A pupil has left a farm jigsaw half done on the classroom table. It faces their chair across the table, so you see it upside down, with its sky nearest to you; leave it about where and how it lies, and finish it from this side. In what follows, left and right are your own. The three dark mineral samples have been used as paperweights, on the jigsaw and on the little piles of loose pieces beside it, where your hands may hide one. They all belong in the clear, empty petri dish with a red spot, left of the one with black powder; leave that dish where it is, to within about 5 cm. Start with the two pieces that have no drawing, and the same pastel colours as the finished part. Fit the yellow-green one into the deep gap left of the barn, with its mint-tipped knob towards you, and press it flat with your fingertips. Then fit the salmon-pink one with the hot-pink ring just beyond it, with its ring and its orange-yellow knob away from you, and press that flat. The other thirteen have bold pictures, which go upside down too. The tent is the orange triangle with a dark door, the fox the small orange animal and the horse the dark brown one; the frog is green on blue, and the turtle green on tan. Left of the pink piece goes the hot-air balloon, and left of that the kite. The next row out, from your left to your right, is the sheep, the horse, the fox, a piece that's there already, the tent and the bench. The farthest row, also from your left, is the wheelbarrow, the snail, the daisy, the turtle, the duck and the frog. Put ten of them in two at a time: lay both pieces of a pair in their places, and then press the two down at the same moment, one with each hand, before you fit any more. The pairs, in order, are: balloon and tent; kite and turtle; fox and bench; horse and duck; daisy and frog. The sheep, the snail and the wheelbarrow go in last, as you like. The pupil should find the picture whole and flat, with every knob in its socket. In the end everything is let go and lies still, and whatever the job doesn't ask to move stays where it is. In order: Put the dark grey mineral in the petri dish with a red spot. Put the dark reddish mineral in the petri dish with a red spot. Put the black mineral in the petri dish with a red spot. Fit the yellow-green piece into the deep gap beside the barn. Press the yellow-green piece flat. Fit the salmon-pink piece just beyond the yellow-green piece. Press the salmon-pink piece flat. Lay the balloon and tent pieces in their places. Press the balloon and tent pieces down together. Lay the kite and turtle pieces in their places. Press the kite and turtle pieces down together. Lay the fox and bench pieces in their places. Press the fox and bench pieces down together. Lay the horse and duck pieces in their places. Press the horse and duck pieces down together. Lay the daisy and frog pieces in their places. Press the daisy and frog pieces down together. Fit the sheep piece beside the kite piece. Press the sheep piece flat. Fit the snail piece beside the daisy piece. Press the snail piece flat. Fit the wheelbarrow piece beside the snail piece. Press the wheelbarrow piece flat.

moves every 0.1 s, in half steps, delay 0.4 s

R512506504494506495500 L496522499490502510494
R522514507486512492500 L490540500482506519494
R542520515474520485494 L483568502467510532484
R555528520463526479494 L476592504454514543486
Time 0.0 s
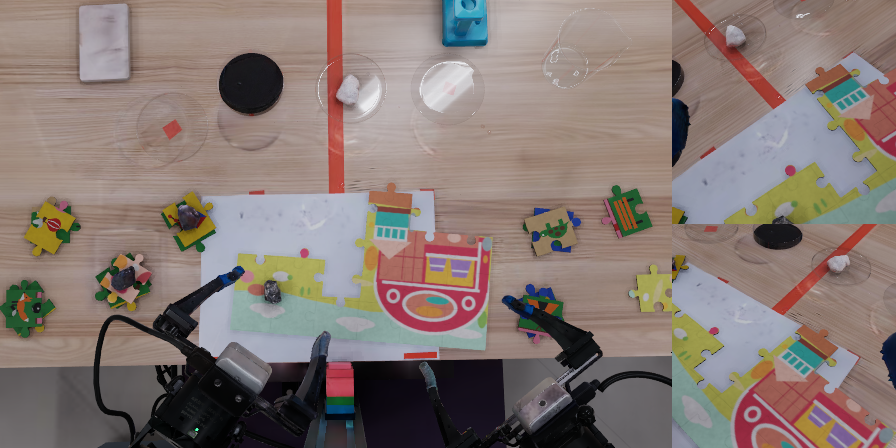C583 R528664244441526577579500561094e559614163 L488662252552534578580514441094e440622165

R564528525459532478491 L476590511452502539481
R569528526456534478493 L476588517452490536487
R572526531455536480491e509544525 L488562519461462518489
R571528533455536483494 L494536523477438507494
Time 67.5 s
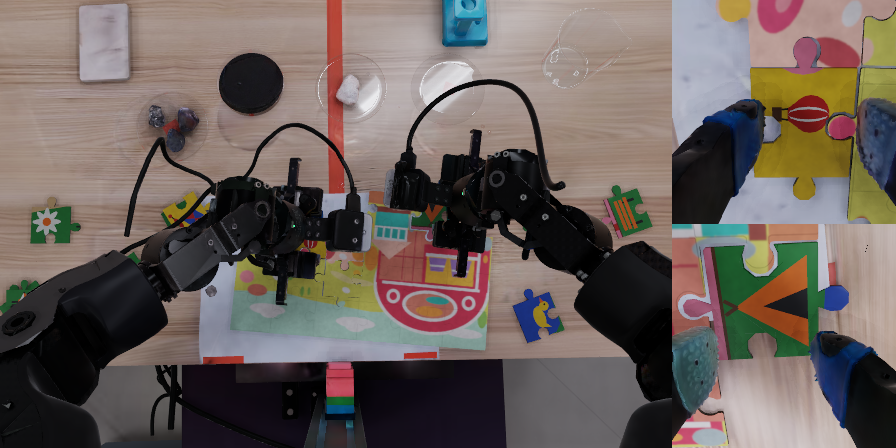C583 R531711278481598503514500599032e568632238 L494711268531595497491500400031e440637238

R504510495500496497500 L486508499499500502500
R513514487498498493500 L479514494498500506500
R521516483496498492500 L472518491497500510500
R520518480495498491500 L471518488497500513500
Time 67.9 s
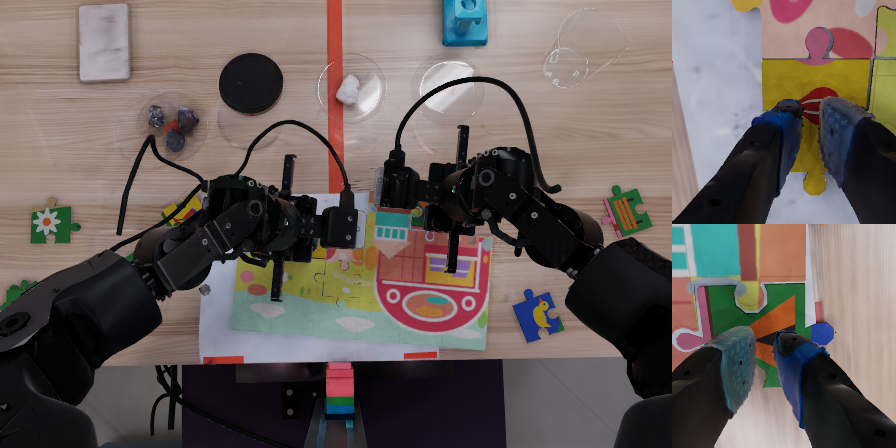C583 R528711279478597504511498599006e567633239 L493711269533594499491502400005e439636238

R514514483498498493500 L479512491498500509500
R507510488 L482512491498500506500
R506508487 L481512492498500506500
R504508488 L481512492499500507500
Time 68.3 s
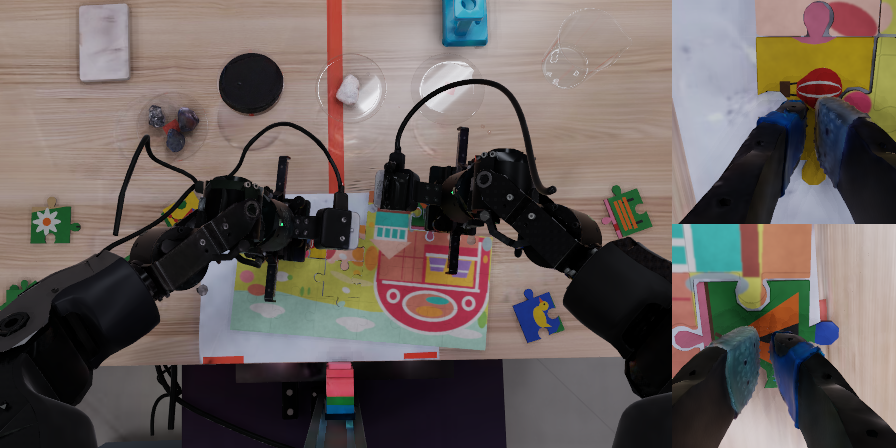C583 R529712279480598503511499599004e566633239 L490713269531595498491501400003e439636238

R506510487 L481512492499500507500
R504508488 L482512491498500506500
R503508487 L480512490498500506500
R503508487 L482510491499500507500
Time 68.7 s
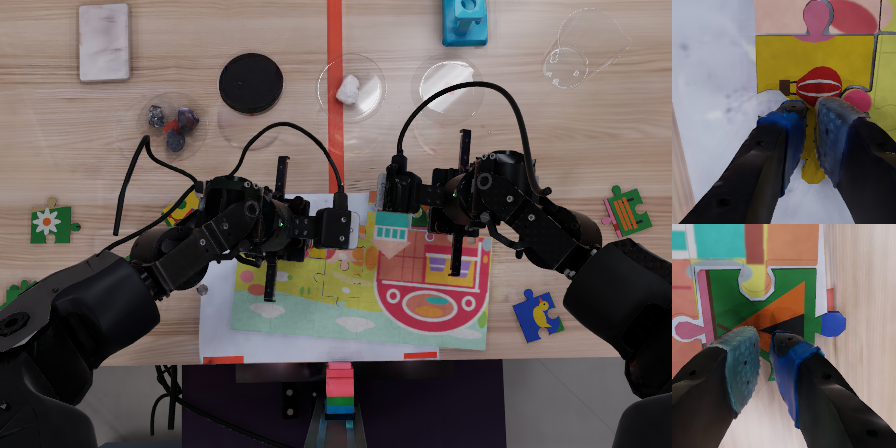C583 R530713278481598503510499599004e567633239 L490713269531595498491501400003e439636238

R503508490 L482512491499500507500
R503508490 L482512491498500506500
R504508488 L482512491498500506500
R506508489 L482512491498500506500
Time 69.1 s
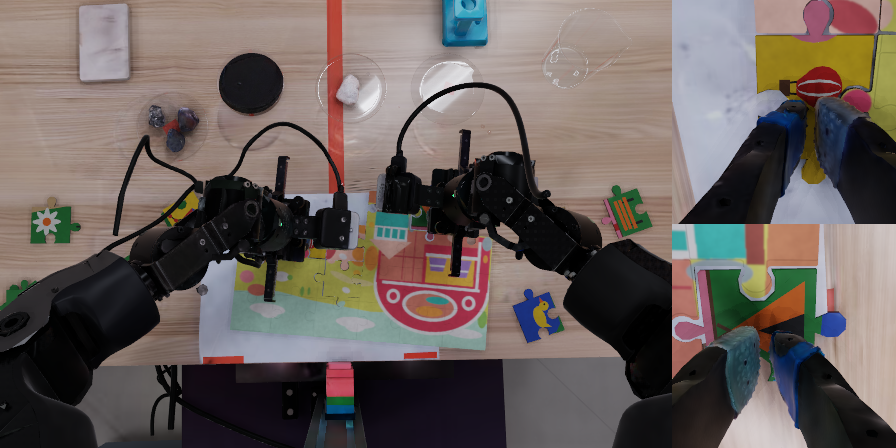C583 R530713278482598504510498599004e567633239 L490713269531595498491501400003e439636238

R497502495499500502500 L497496498500500500500
R490496500499500504500 L510480503499500494500
R488476503501500506500 L497460508501478496505
R484458508502500507500 L483446509501456496505
R510456503503518505508 L458466508501438498509
R538460497503536502508 L443492501499428502508
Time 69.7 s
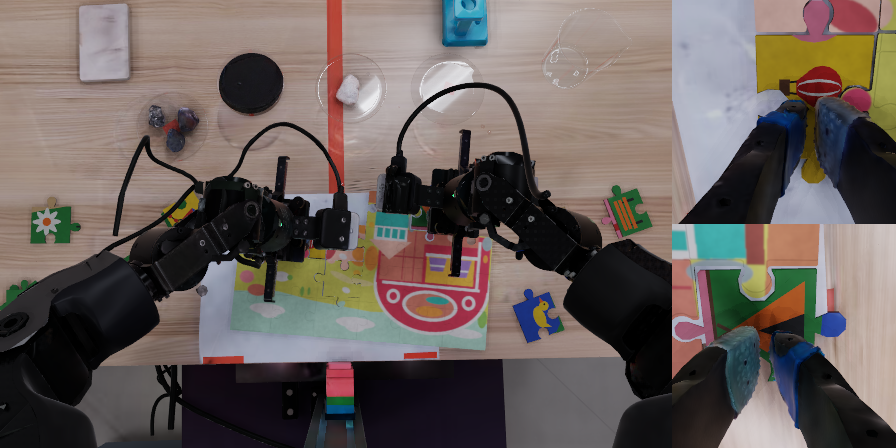C583 R530713278482598504510498599004e567633239 L490713269530595498490501400003e438636237

R558478487500546500514 L440502496495422503511
R555488482499548502510 L444502494496424502508
R555492482500548500515 L445500495496424502511
R556492483500546500511 L445502495494424501508
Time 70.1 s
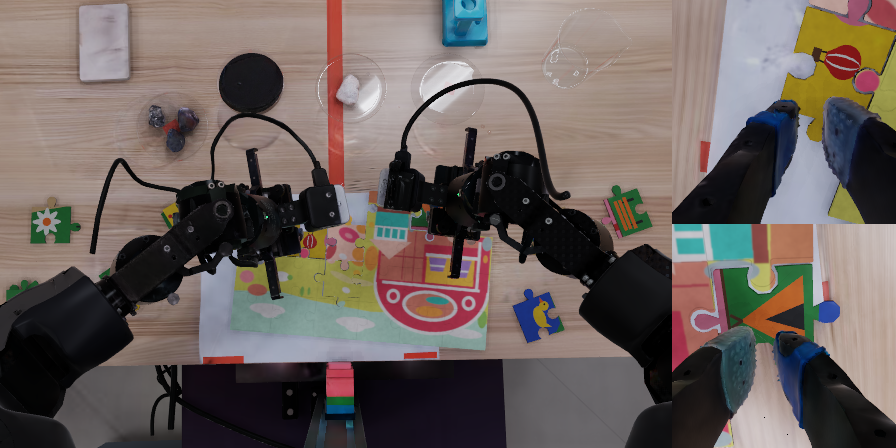C583 R531706278479598506518498598009e571631236 L486705273531595511525503403011e432635232

R556492483502546501515 L447500496496424499511
R559494483502548501511 L447500496494424501508
R556494483502548501515 L448500495494426501511
R555492485502546501511 L451500497496426499508
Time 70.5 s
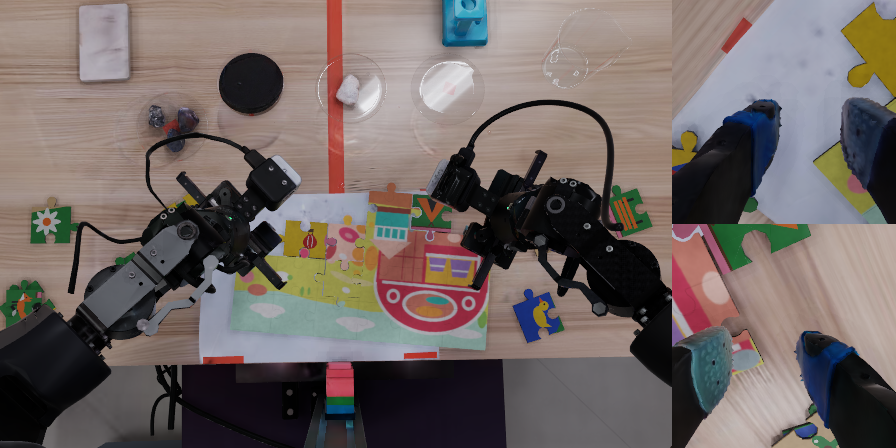C583 R543704273483598512551499586028e579628228 L475705275519595524573502432026e429636224

R551494487502544501514 L456500498495424496511e525524469
R550494488500542500509 L457500499497424495508e535528472
R542496492502534501510 L462504496497428495510
R538498494502530501507 L465506493495436496507
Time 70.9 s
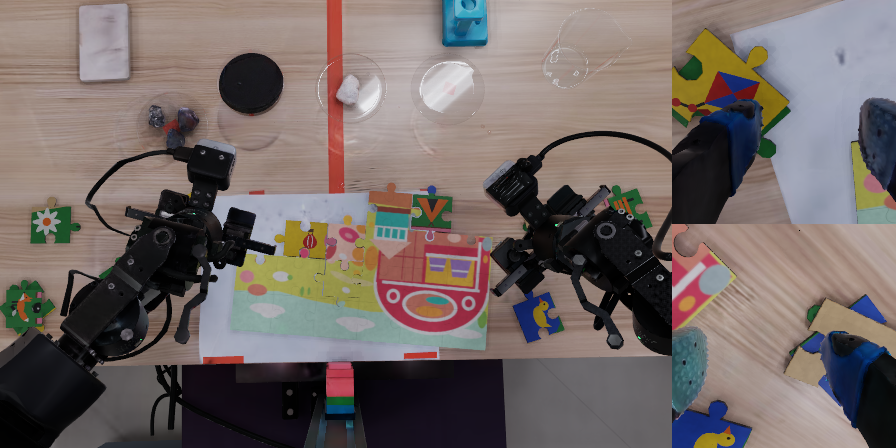C583 R555704269488598517577498564047e585624221 L462704276502596528598503480039e429638219

R530504498502526501507 L473512502497450498507
R523510503502522501500 L492524497495458491500
R515512507503512500500 L505526494495478491500
R505510509 L506518499498492496500
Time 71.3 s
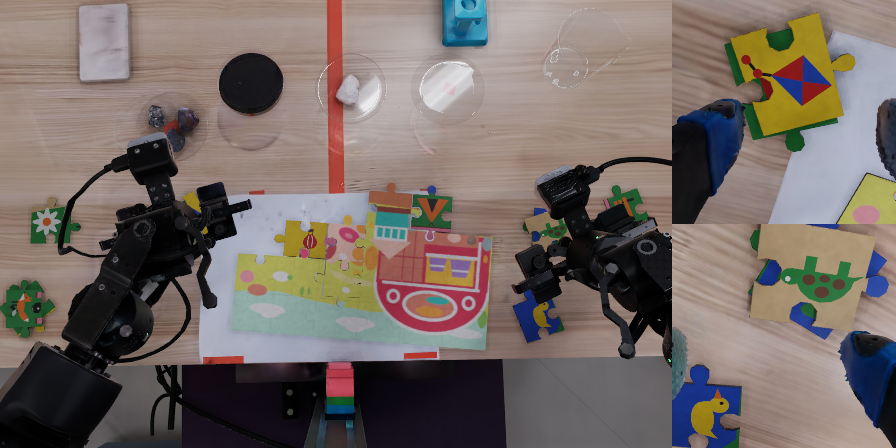C583 R565704265493598519591499541062e588620217 L451703278489596526595503531053e434642215

R498504509 L503510500e528508497
R498500509 L503504500e524508496
R500498510 L508502496499496494500
R500498510 L505504494
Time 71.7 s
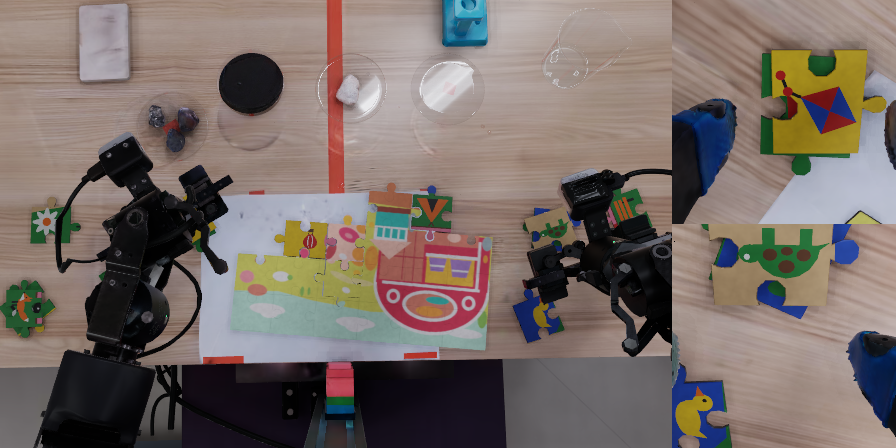C583 R569706265495598519595499530067e588620216 L448707278485597521585502552058e444647213

R501498508 L501502496
R501496508
R499496507
R499498504
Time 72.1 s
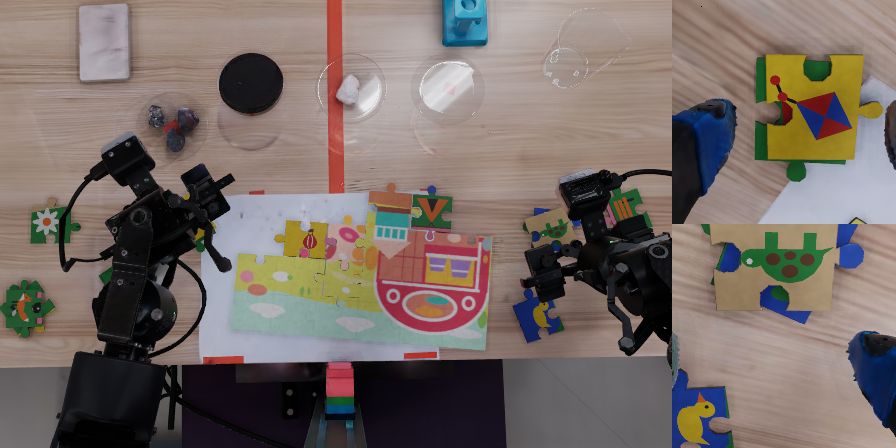C583 R568706265495598519595499530067e587621216 L448707279485597521585502553058e447648213

R499498504
hold
hold
hold
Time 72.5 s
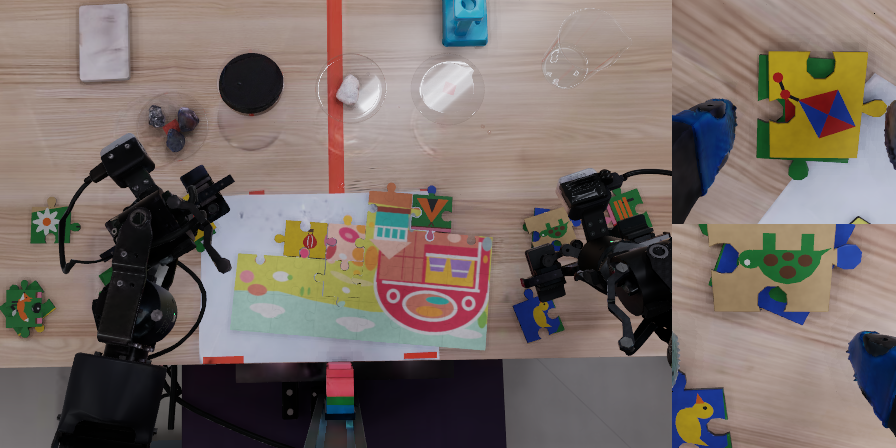C583 R568706265495598520595499530067e587621216 L448707278485597521585502553058e448648213

hold
R499510504 L500508503
R499520507499502502500 L501516506
R499528507 L502524507
R499532507 L501524511e538506510
R498526503 L503520510e539506508
R498520499 L509516507
R501510498 L505508507
R501504496 L498500506
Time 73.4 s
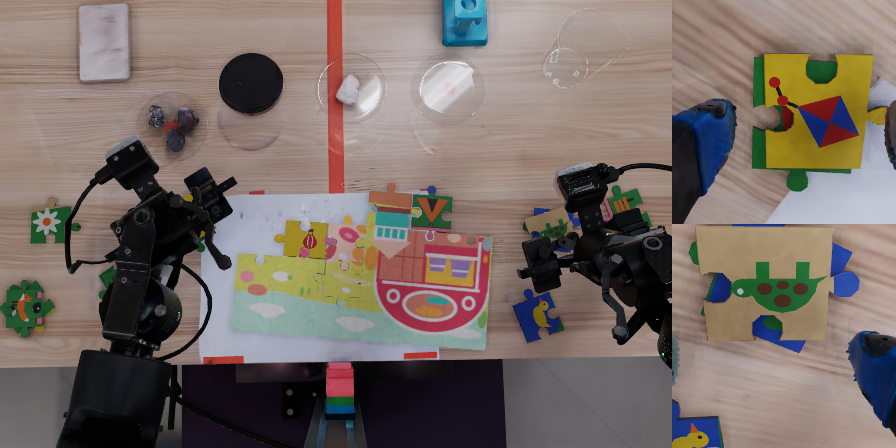C583 R568710268494598521596499529067e585624217 L448711278485597520585502553058e449648213

R500502497 L498498506
R498502496 L498498506
R499502494 L499498504
R499504494 L498498503
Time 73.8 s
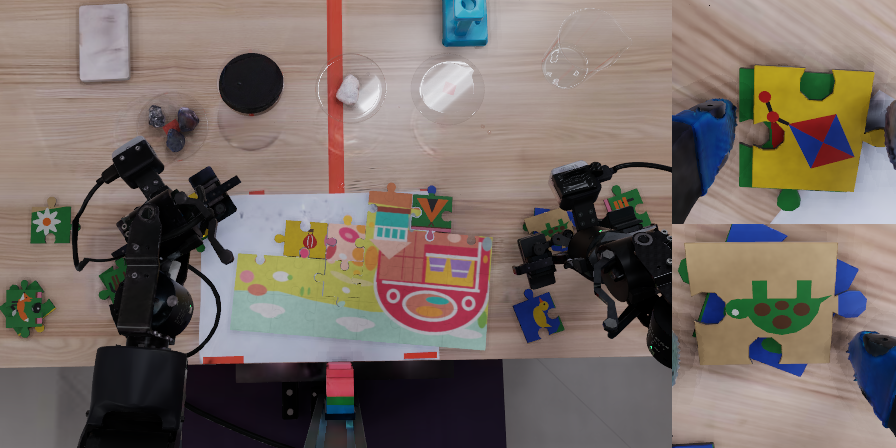C583 R568713268494598521596499528067e584626218 L449714279487597520585501553058e454649214

R499502494 L498498503
hold
hold
hold
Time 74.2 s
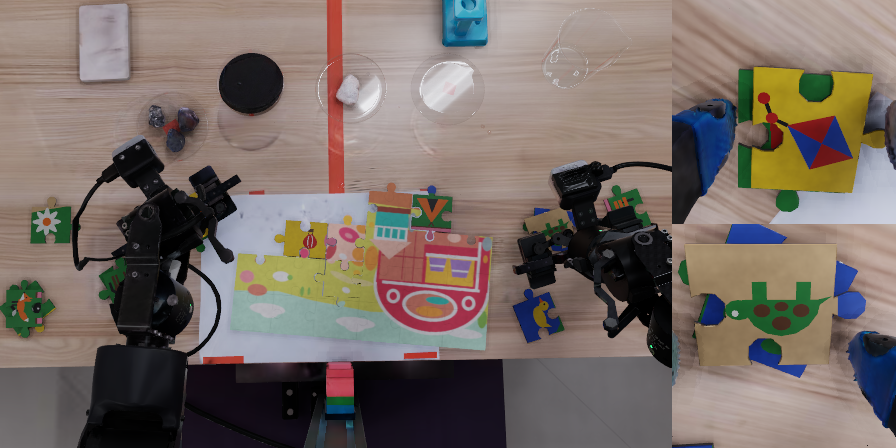C583 R568713269494598521596499528067e584626218 L449714279487597520585501553058e454649215

hold
R500500500500502500495 L500500500500500500495
R500502500500502500495 L500500500500500500495
R501500498500500500492 L500500500500500500492
R500500500500500500492 L500500500500500500492
R500502500500502500492 L500500500500500500492
R500500500498502499492 L500500500500500500492
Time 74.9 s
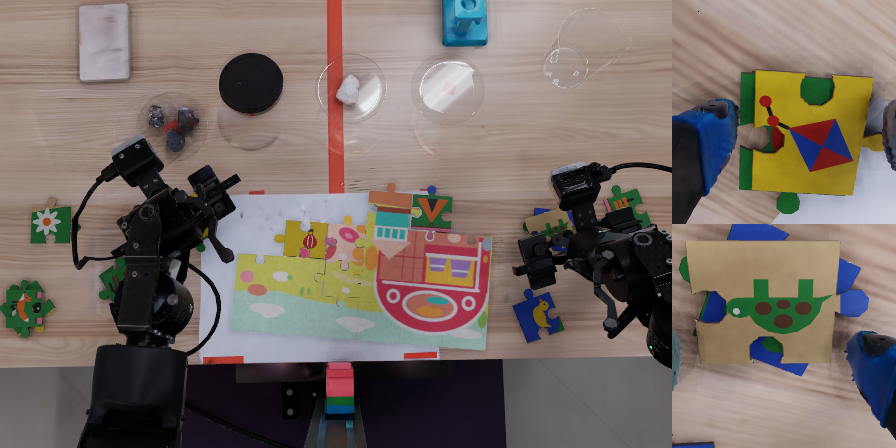C583 R568713268494598520596500529064e584626218 L449714279486597520585501553055e454649215

R500500500500500500492 L500502500500500500492
R500500500500500500495 L500502497500500500492
R500500500500500500495 L500502497499500502495
R500500500500500500506 L501500498500500500495
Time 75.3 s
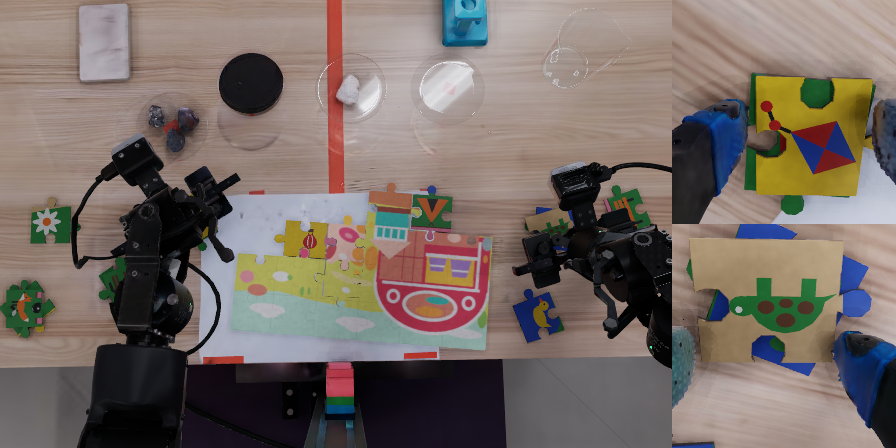C583 R568713268494598520596500529055e584626218 L449713280486597521585501553047e454649215

R500488500 L502478497500506500506
R500478500 L505456497500512500500
R486466504500504500500 L512458494502540501500
R474460507500506500500 L520472488502566501500
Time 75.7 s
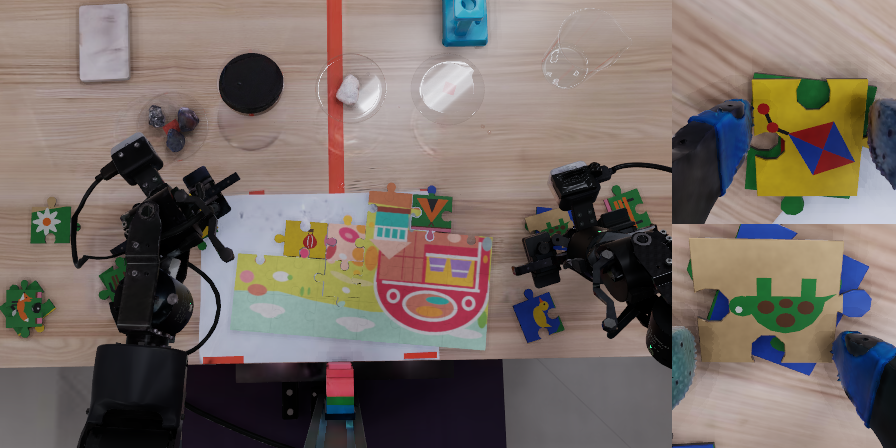C583 R568713268495598520596499528054e584626218 L449713280486597521585501553045e454649215

R444468517500510503500 L526488477499578502500e465494473
R430478524502516501500 L525496474500580503500e467492477
R412486530505516504500 L528500474500580503500
R412490530503514502500 L528502474499580502500
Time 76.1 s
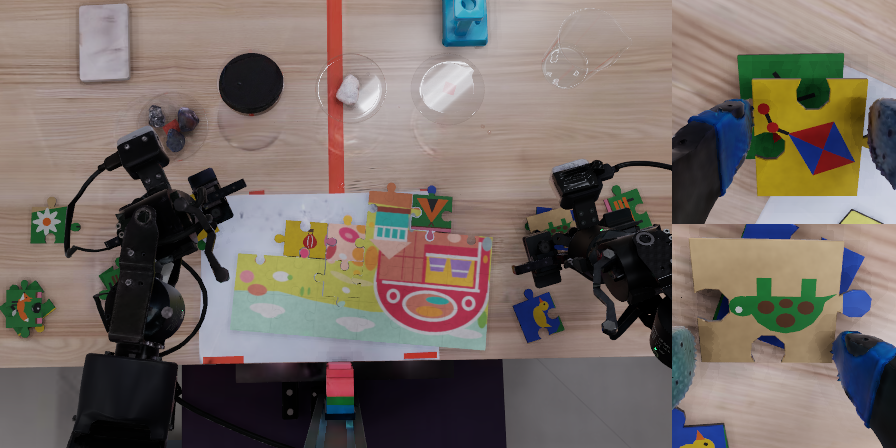C583 R566709268496598520596499527054e584625218 L453707279491597524594500535045e450649212

R415494527502516501500 L526500477500582503500
R415496530502516501500 L525498481500582503500
R417498529502516501500e436544523 L525496484500580503500
R421498527503516500500e428542520 L525494487502580501500
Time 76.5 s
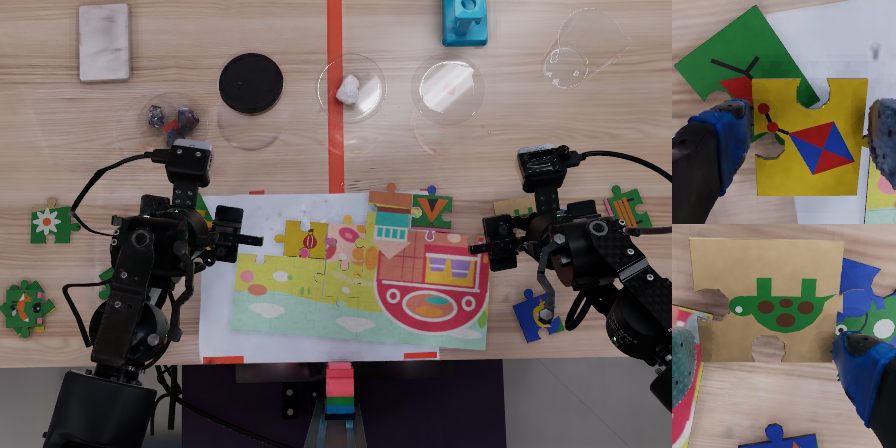C583 R553705272498598520599499515054e580629221 L460706275506597524597499478045e443647209

R425500525502518501500 L525496487502580501500
R431504522499516502500 L524498486502580501500
R445504531501512498500 L522500492502574504500e470472555
R452508526501510498500e431520510 L522500494502568504500e457452581
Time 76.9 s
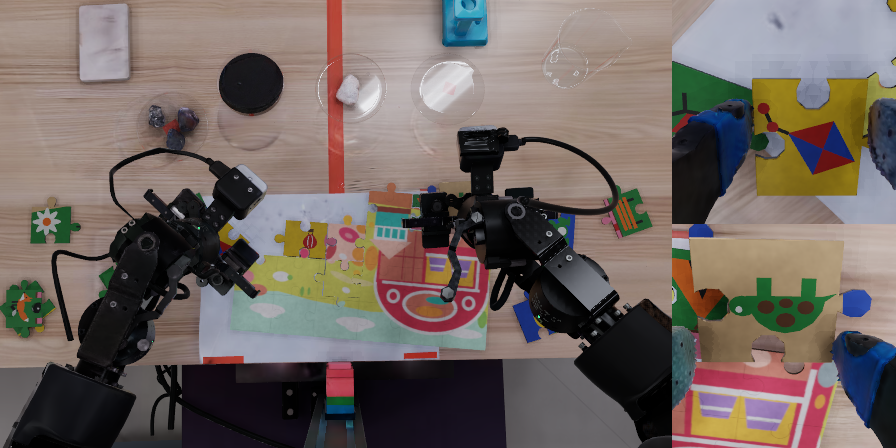C583 R536705277500598522600499504054e569637226 L468706269519597516568499427045e437644211

R467514522501506498500e438518502 L514510514503552505500
R475520516497506500500 L506520535506536505500
R490522513 L506518538505518504500
R496514522 L509512530503506502500
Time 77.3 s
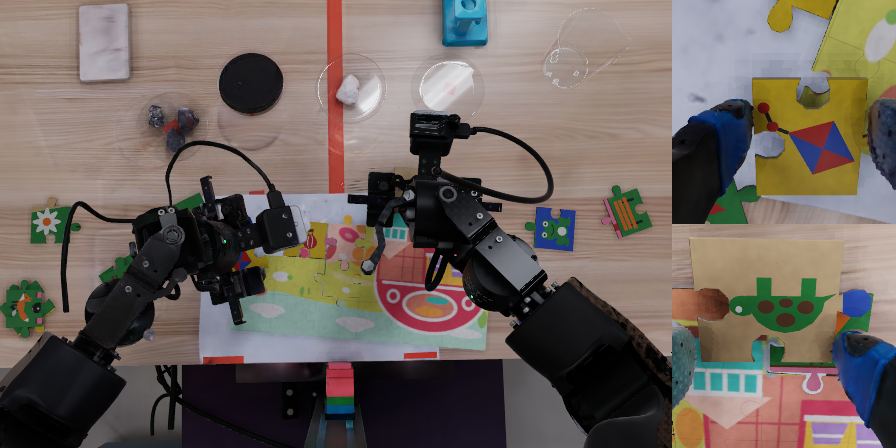C583 R522706282502598522600500493054e557642231 L476707263527596503519498402045e433641219

R496504518 L507504521
R500500510e488504496 L505500507e502492514
R501498506e492504494 L503498502e497492510
L499498504
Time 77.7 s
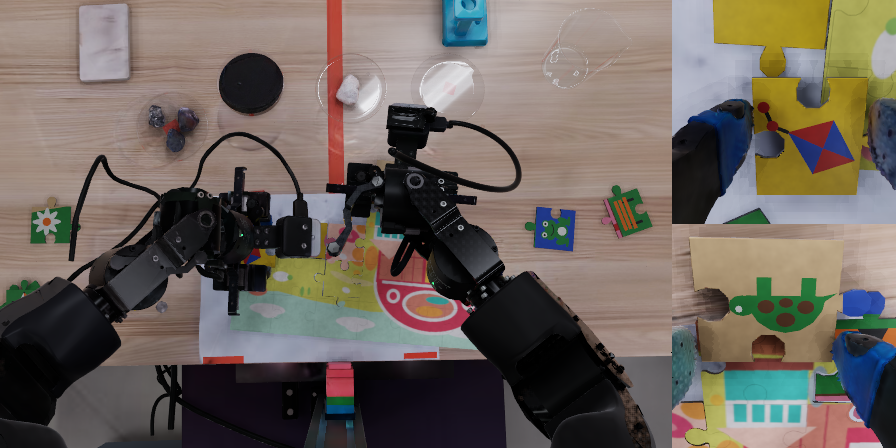C583 R517710284503598520600499490054e548644232 L478711266525597498497499400045e431635231

R500502497 L498498506
hold
hold
hold
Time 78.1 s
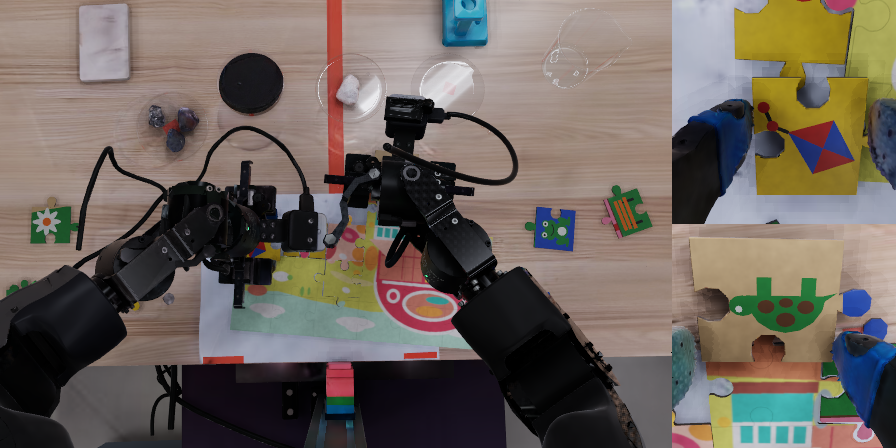C583 R517710286503597522600499490054e545644232 L480712267525597498496499400045e433635234

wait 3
R496508505500498503500 L503506505502506501500
R493514509500494503500 L510510510503512502500
R495510509 L514506508502510501500
R498500509 L515498504
R499498504 L506498502
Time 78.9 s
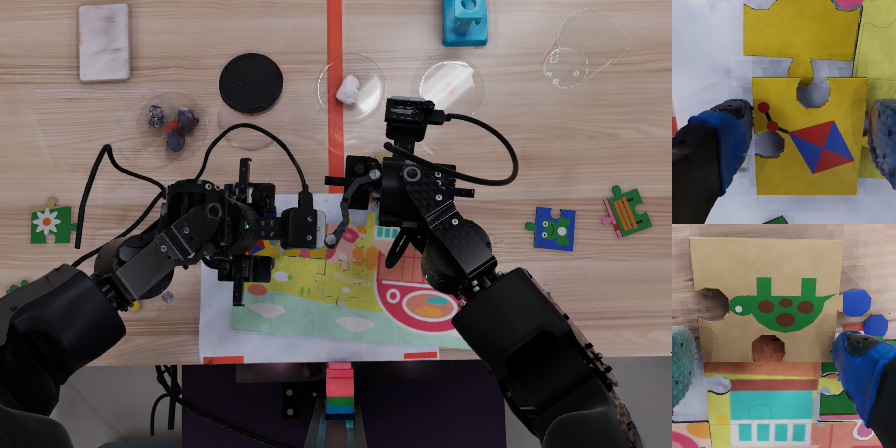C583 R517710286503598521600499491054e545644232 L479712268525597499496500400045e433635234

R499498504 L504500498
R499498504 L504500498
R499498504 L504500498
R500498503 L504500498
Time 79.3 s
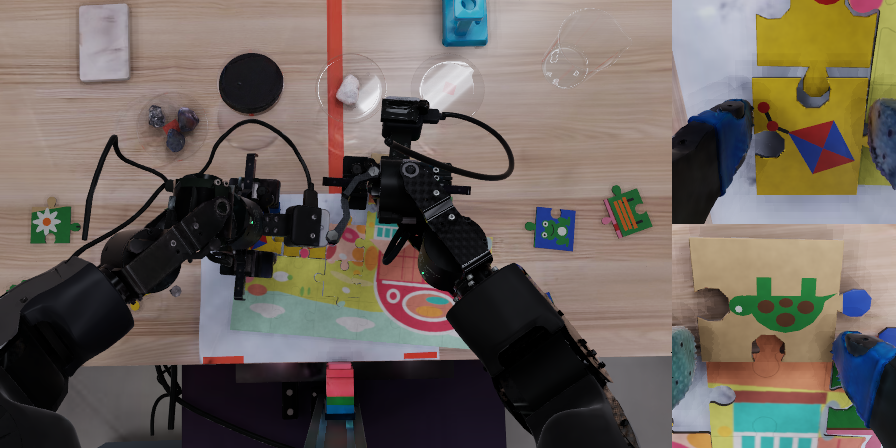C583 R516712286502598520600500493054e544644233 L480713270524597499492501400045e434635236

hold
hold
hold
R503500502
R506500502500502497500 L502500497498502499500
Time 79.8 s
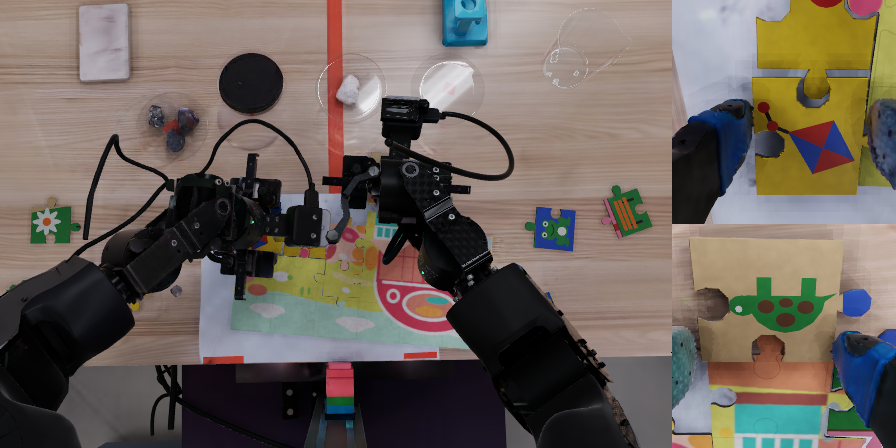C583 R516712286501598521600500493054e544644233 L480713269524597499492501400045e434635236

hold
hold
hold
hold
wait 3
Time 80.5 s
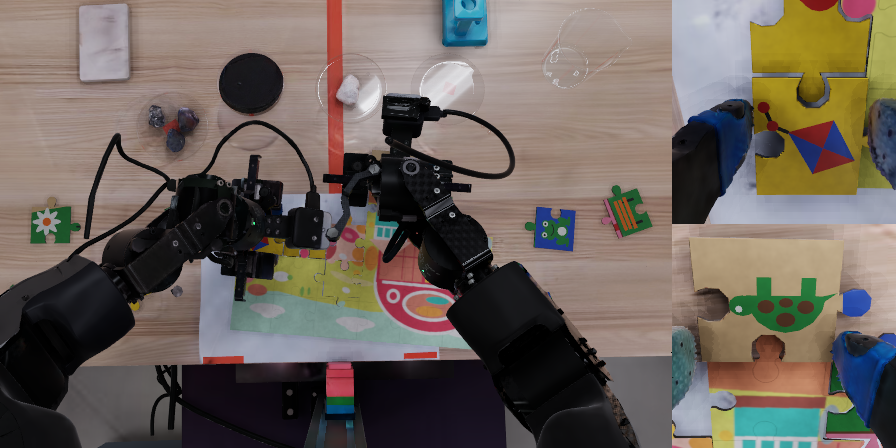C583 R516712287502598521600500492054e544644233 L481713269524597498490501400045e434635236

hold
hold
R500500500500500500514 L500500500500500500514
R500500500500500500509 L499500502500500500509
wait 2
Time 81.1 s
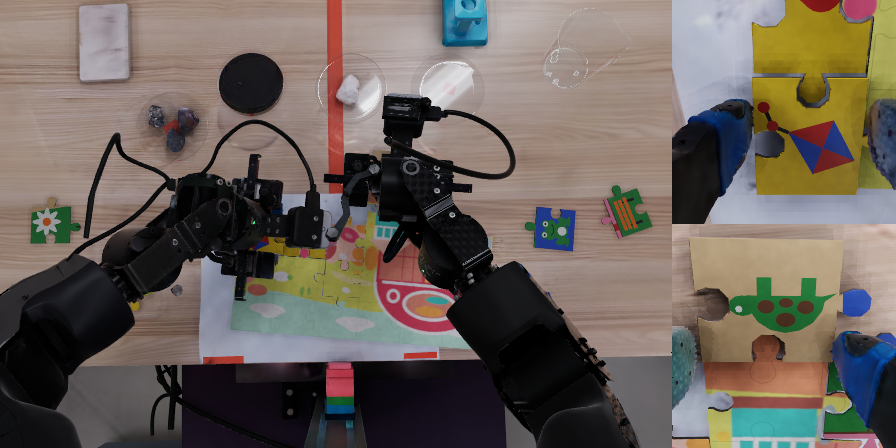C583 R517712287502598521600499492054e544644233 L481713269524597498490501400045e434634236

hold
hold
hold
hold
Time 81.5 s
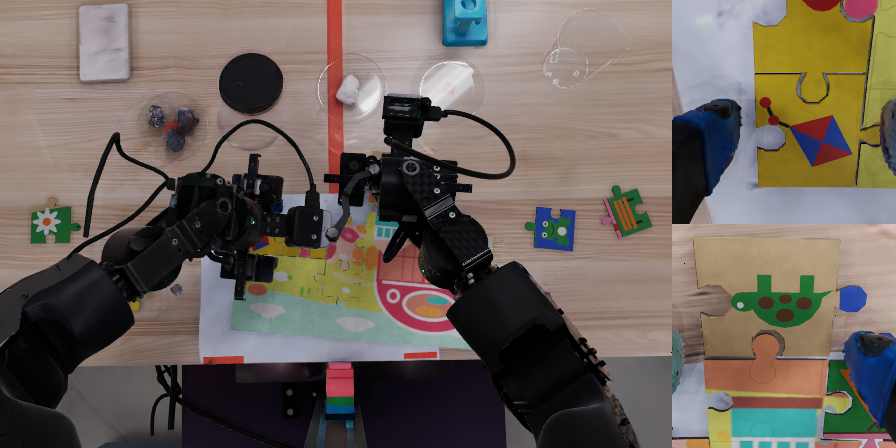C583 R517712287502598521600499492064e544644233 L481713269525597498490501400054e434634236

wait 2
R499496502500500500492 L498496499500500500494
R498492506502500501492 L497492500500500500494
R499492512502500501479 L493494502501500498482
R499496514502502501483 L489496504504500498484
R498498516502502501474 L488500503504500498477
R498500516502502501481 L489500501501500498484
R498500516503500502478 L490502500501498498482
R497500513502500504487 L492502501501498498489
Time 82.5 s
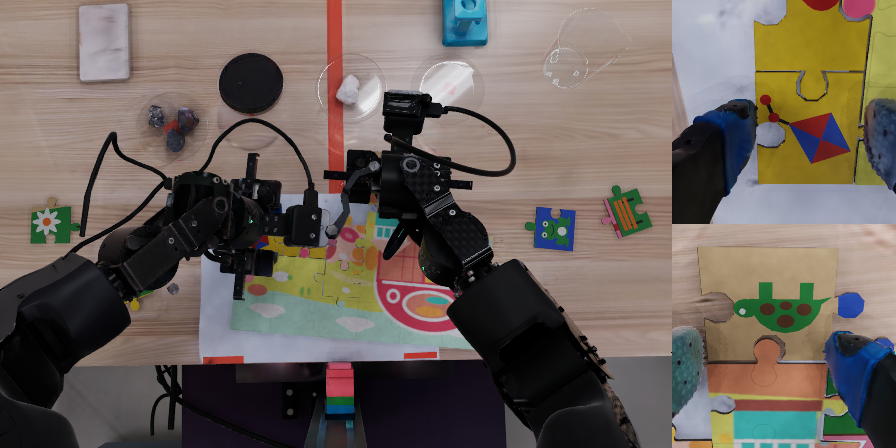C583 R517711288503598522600499492044e544644234 L480712269526597498491500400038e434634236

R497500508500502503491 L492502501500500500492
R495498509e487500500 L493502499
R500506497497500500500 L485508496499500504500
R505514484493500499500 L477514490499502507500
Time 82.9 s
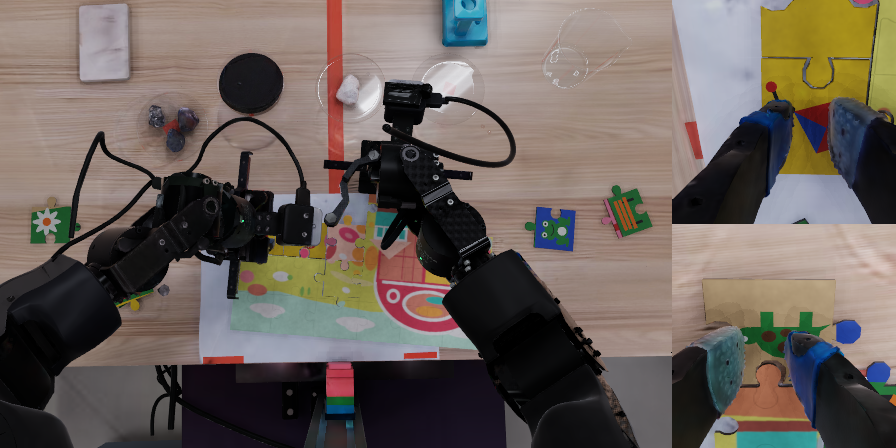C583 R517711291503597523600499491014e542643236 L479711270528596500492502400011e432633236

R509520472488502499500 L473518486499502512500
R509524469488502499500 L472520483496500512500
R506518477493500499500 L481514488497500508500
R504512482 L486510492
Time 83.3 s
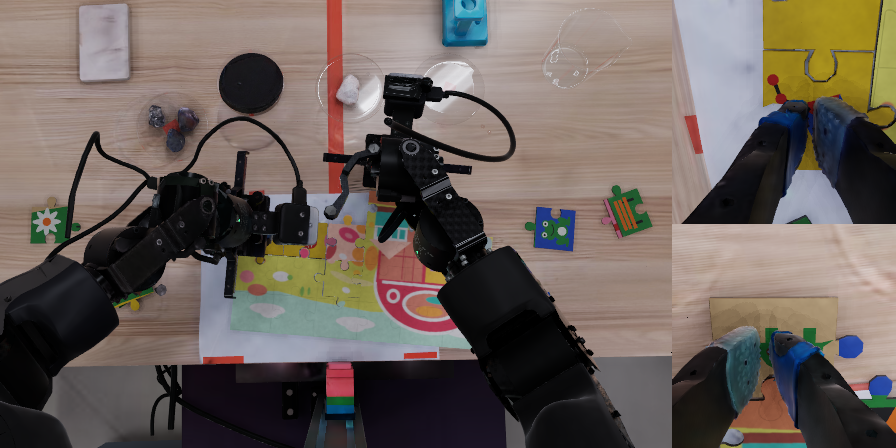C583 R517711293503597524600500490004e541643236 L478712270528596500492502400002e432633236

R502512484 L486510492
R501510483 L486510492
R501512483 L486510492
R501512483 L486510492
